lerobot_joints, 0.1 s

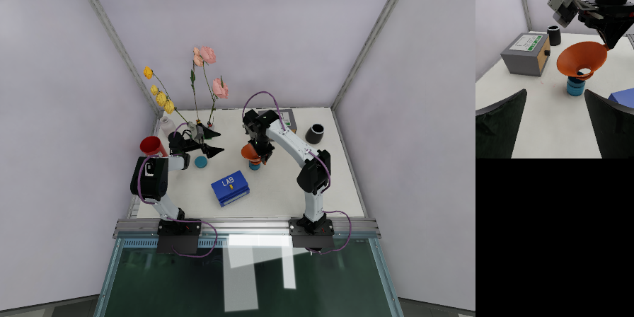R joints 38 113 113 -87 0 10, 267 -90 180, 3 3 -100, -47 88 1, 7. L joints -5 99 41 67 70 -8, 359 114 203, 26 -96 6, -97 -26 -2, 86. Camera -170 0 962, 50 3 -87, 0 -100 -3
{"right_j1.pos": 37.7, "right_j2.pos": 112.9, "right_j3.pos": 112.7, "right_j4.pos": -87.3, "right_j5.pos": -0.4, "right_j6.pos": 9.8, "right_grip.pos": 8, "left_j1.pos": -5.1, "left_j2.pos": 98.6, "left_j3.pos": 41.2, "left_j4.pos": 67.4, "left_j5.pos": 69.9, "left_j6.pos": -7.8, "left_grip.pos": 99}

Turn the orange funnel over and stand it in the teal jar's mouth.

{"right_j1.pos": 37.9, "right_j2.pos": 111.2, "right_j3.pos": 111.6, "right_j4.pos": -85.5, "right_j5.pos": 3.8, "right_j6.pos": 8.6, "right_grip.pos": 0, "left_j1.pos": -5.1, "left_j2.pos": 99.3, "left_j3.pos": 40.9, "left_j4.pos": 67.9, "left_j5.pos": 69.9, "left_j6.pos": -8.4, "left_grip.pos": 100}
